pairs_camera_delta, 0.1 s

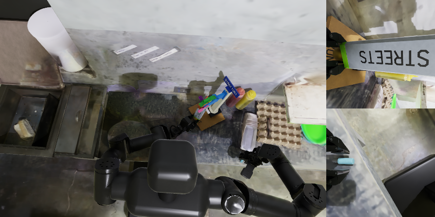R 512 327 1223, -2 34 94, -83 -53 18, 31. L 221 61 1267, 75 -45 48, 61 74 -27, 24. Camera 1284, 1 -34 -94

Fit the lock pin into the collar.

R: position x=+1 y=+5 z=+11 rotation rx=-0.3 ry=+0.1 rz=-0.2 grip=+1 | L: grip=-24
